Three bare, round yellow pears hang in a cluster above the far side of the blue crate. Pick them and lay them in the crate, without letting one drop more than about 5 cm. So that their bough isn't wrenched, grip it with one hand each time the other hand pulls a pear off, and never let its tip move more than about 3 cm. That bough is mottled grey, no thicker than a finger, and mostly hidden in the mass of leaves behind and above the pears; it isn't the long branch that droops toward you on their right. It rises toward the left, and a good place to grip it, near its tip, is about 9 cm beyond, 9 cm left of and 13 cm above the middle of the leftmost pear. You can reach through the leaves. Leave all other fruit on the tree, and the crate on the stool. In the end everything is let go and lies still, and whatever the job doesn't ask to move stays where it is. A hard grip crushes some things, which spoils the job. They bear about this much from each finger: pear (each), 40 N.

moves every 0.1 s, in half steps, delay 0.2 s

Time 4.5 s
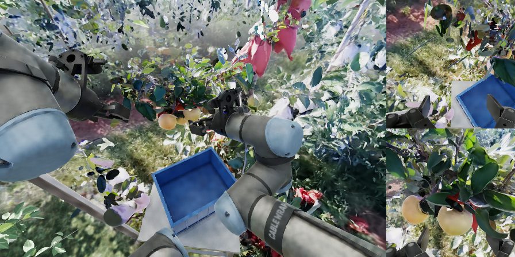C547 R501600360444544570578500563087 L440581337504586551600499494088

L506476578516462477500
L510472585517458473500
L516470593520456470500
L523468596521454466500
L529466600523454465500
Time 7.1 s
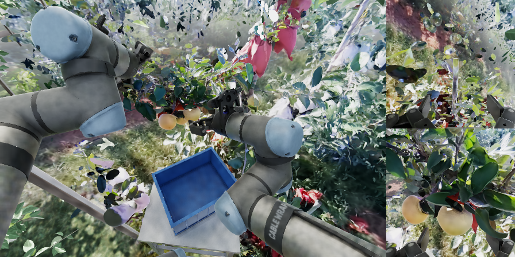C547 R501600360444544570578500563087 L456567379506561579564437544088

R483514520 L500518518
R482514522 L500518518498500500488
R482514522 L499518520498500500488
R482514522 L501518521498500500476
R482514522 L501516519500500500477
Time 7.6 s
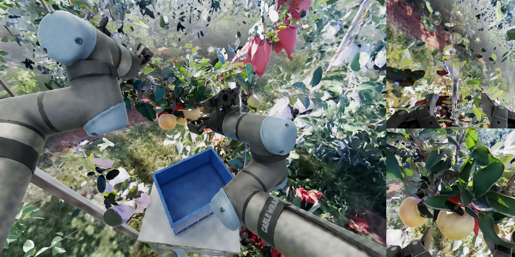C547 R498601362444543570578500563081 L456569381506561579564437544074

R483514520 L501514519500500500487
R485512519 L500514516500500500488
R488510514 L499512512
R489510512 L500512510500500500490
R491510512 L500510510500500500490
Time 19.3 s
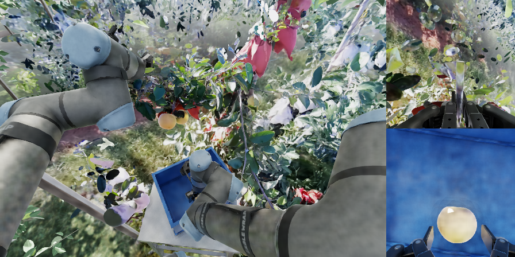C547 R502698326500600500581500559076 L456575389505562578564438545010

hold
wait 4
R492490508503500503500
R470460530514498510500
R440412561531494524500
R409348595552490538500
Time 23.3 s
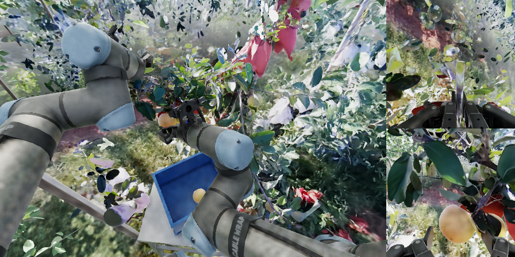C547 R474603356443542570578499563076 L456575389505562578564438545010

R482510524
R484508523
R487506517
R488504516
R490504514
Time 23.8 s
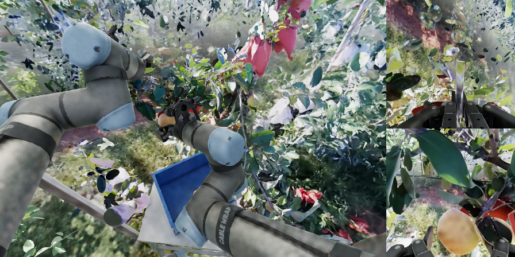C547 R471606360443542570578499563076 L456575389505562578564438545010

R491502510500500502460
R494500509500500502460
R497500505500500502460
R497498505
R499498504500502500460
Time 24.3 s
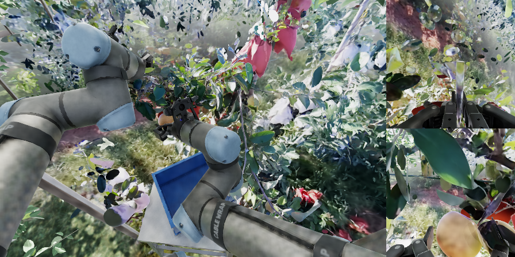C547 R470607362443542570577499563071 L456575389505562578564438545010

R500498502500502500460
R502500499500502500460
R503502497500500500460
R506506493
R509508490
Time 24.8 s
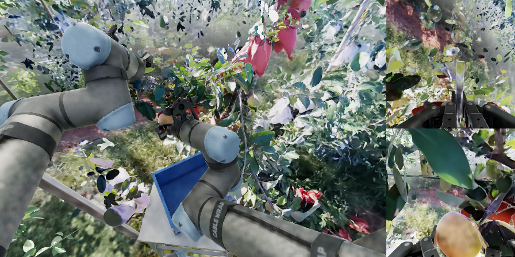C547 R470607362443542570578500563061 L456575389505562578564438545010

R511512488
R512514486
R512514486
R511514488
R509506488
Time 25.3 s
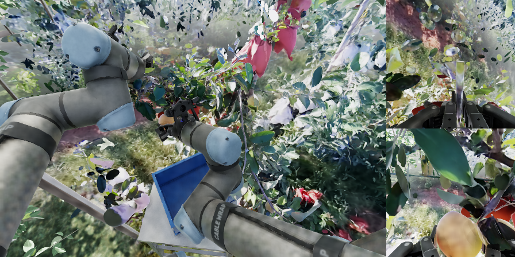C547 R471608361443542570578500563061 L456575389505562578564438545010

R509506490
R509504490
R506504491
R506502491
R506502493
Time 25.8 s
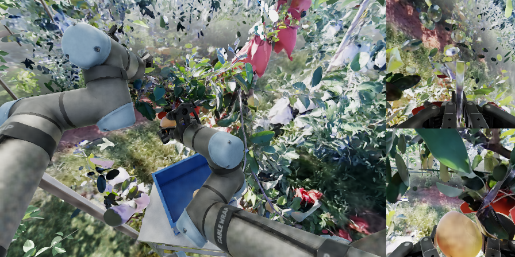C547 R472609360443542570578500563061 L456575389505562578564438545010

R506502491
R506502491
R506502491
R506502491
R506502491
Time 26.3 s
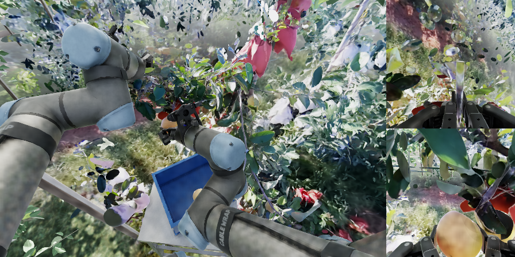C547 R473609359443542570578500563061 L456575389505562578564438545010

R506502491
R506502491
R506502491
R504500493
R503500495
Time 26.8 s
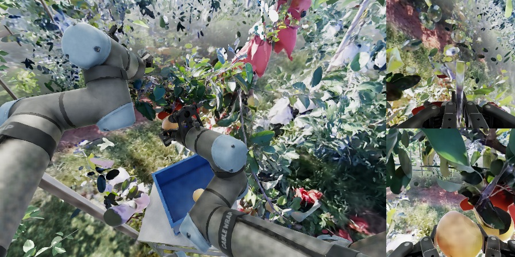C547 R473610358443542570578500563061 L456575389505562578564438545010

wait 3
R501528502492502498490
R508604510472510489490
R527712515444520478490
R528702513448520479490
R557788504425532471490
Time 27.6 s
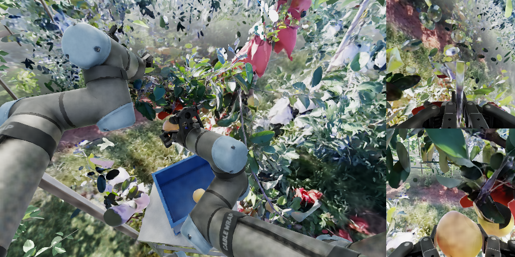C547 R474614358444546569578501562061 L456575389505562578564438545010

R549726500440528477490
R590798479421542468490
R576732478438534474490
R615784452422548464490
R595718458441538473490
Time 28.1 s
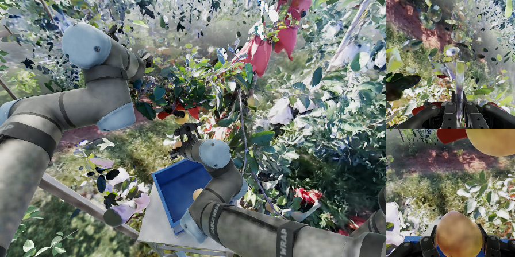C547 R481651358462574556587509548061 L456575389505562578564438545010

R626746432431548464490
R598682444447538472490
R612686429444542470490
R599652434453536474490
R574610450466528479490
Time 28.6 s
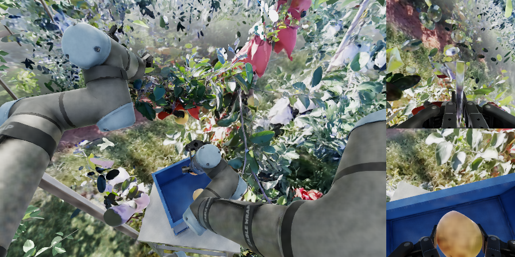C547 R497686351485593533597507525061 L456575389505562578564438545010

R549572467479518486490
R527540482487510493490
R515520491495506497490
R507510496
R502506499
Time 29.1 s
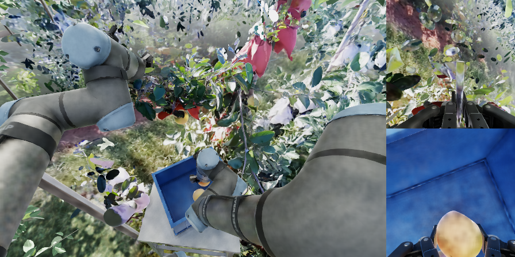C547 R507701344497598518599500511061 L456575389505562578564438545010

R502504499
hold
hold
hold
hold
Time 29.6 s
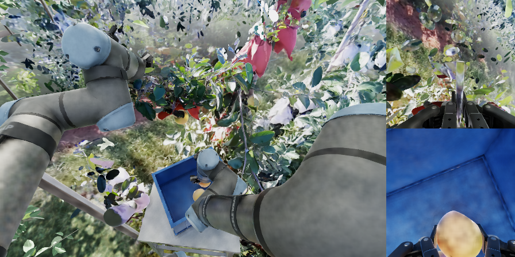C547 R507703344498598518600500510061 L456575389505562578564438545010

hold
R499508504
R499520506
R499520506
R499522506
R497522505
R497520505
R497518505
R497514503500500500516
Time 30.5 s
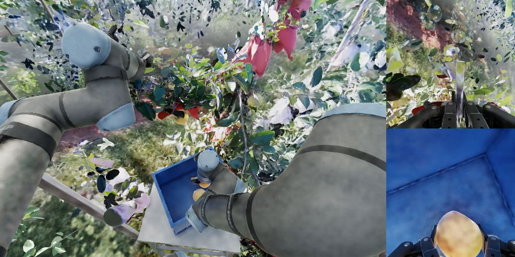C547 R508706344498598518599500510061 L456575389505562578564438545010

R497510503500500500516
R498500501500500500516
R498492500500500500516
R499480498500500500515
R499470496
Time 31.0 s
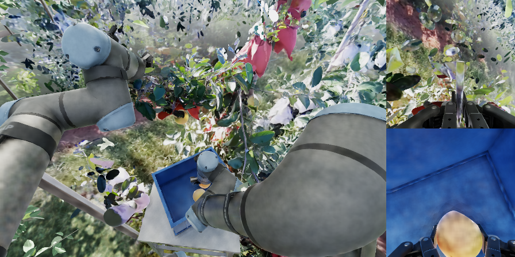C547 R507708345498598517599500510069 L456575389505562578564438545010

R499460496
R500456494
R500456494
R500454492
R500466494
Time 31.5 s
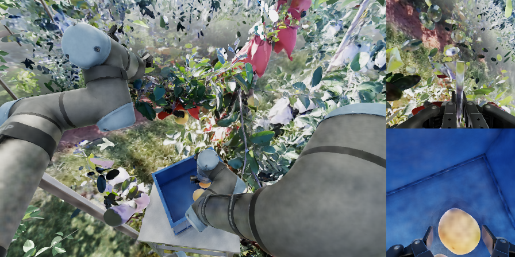C547 R507703344498598517599500510077 L456575389505562578564438545010

R499476496
R499484498
R498492500
R498494500
hold
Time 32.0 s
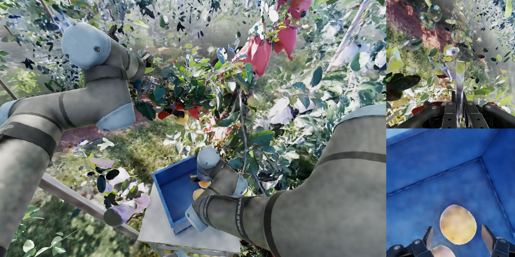C547 R508699343498598517599500510077 L456575389505562578564438545010

hold
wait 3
R491486510505496503500
R468444537519486513500
R437376573539472524500
R408294605566458535500
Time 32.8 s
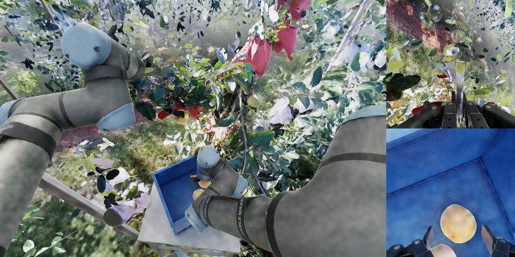C547 R507698344498598518599500510077 L456575389505562578564438545010

R420316589558462531500
R412250598576456535500
R440308570558468525500
R439246571573464528500
R459302550557474520500
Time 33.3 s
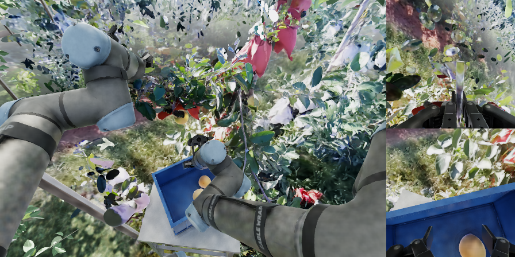C547 R496673357478588542595510529077 L456575389505562578564438545010

R461244548572472524500
R474212537583472525500
R483264527567478519500
R494266515567482519500
R502316507552488513500
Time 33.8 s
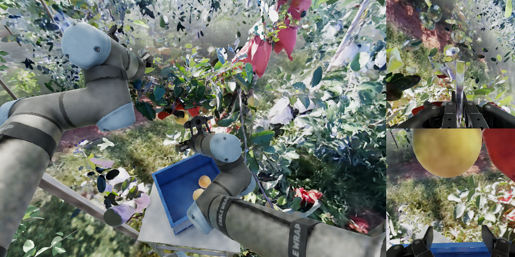C547 R488637365460565564588508547077 L456575389505562578564438545010

R504370501537492509500
R504420499523494506500
R504458499512498503500
R502480499506498501500
R502492500
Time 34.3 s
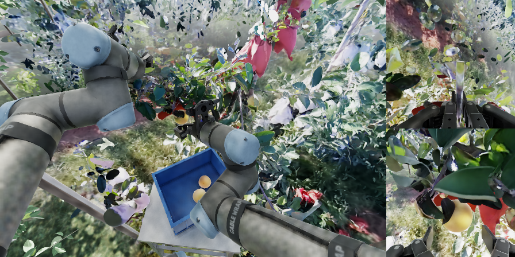C547 R488612367451544575584501554077 L456575389505562578564438545010

hold
hold
hold
hold
hold
